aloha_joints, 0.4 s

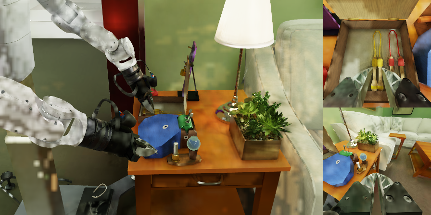R joints -64 -12 20 -97 67 -8 -2, 479 -281 151, 77 36 -53, 42 -91 0, 7. L joints 72 -52 -41 -90 -80 37 45, 451 191 23, 44 -1 -90, -2 -100 0, 21. Camera 527 -976 681, -2 87 -49, 100 3 0
[1.264, -0.913, -0.722, -1.564, -1.399, 0.651, 0.782, 0.20, -1.121, -0.218, 0.344, -1.700, 1.163, -0.146, -0.030, 0.06]

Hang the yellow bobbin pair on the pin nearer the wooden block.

[1.204, -0.886, -0.840, -1.743, -1.627, 0.813, 1.025, 0.15, -1.121, -0.218, 0.344, -1.700, 1.163, -0.146, -0.030, 0.06]
